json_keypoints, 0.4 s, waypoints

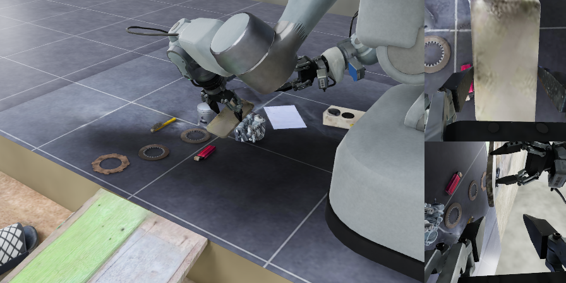R 320 -53 215, 64 72 -27, 3 34 94, 47. L 376 90 153, -3 -52 -85, -100 3 2, 73. Camera -247 1051 734, 50 -71 -50, -82 -58 0
{"right": {"points": [243.4, -139.2, 248.2, 319.4, -64.6, 183.6, 321.3, -42.0, 247.0]}, "left": {"points": [380.3, 152.9, 255.5, 329.8, 91.7, 154.2, 422.6, 88.5, 152.4]}}

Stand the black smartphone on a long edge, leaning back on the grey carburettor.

{"right": {"points": [243.3, -140.3, 249.4, 318.5, -64.4, 185.5, 318.7, -41.2, 247.8]}, "left": {"points": [368.6, 131.8, 272.8, 343.2, 63.0, 174.3, 395.2, 65.6, 172.9]}}
